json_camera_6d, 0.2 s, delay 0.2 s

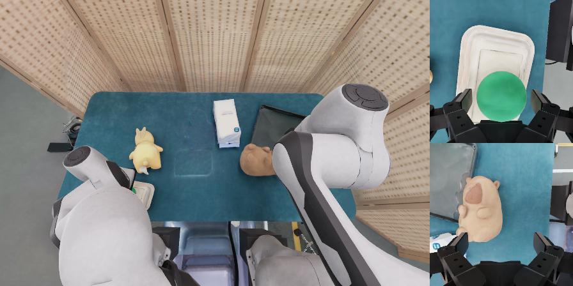R 236 54 581, -1 40 92, -4 92 -40, 85. L -371 213 737, -2 55 84, -1 84 -55, 75. Camera 857, 1 -37 -93
{"right": {"position": [0.236, 0.054, 0.581], "rotation": [0.999, 0.042, -0.003, -0.040, 0.916, -0.399], "gripper": 0.085}, "left": {"position": [-0.371, 0.213, 0.737], "rotation": [1.000, 0.014, 0.011, -0.006, 0.837, -0.548], "gripper": 0.075}}

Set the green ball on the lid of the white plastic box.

{"right": {"position": [0.236, 0.054, 0.581], "rotation": [0.999, 0.042, -0.003, -0.040, 0.916, -0.399], "gripper": 0.085}, "left": {"position": [-0.370, 0.187, 0.696], "rotation": [1.000, 0.014, 0.011, -0.006, 0.837, -0.548], "gripper": 0.085}}
